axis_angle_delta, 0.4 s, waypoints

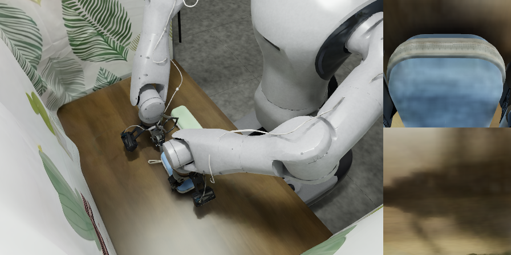R 439 -131 9, 0 -1 -100, -2 -100 1, 120. L 430 78 14, -1 -3 -100, 100 -3 0, 83. Camera 587 410 873, -28 -50 -82, -87 50 -1

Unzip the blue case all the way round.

right position: -3.5 0.2 0.2; rotation: 0.87 0.48 0.11 0.4; gripper: 12.0
left gripper: 6.0
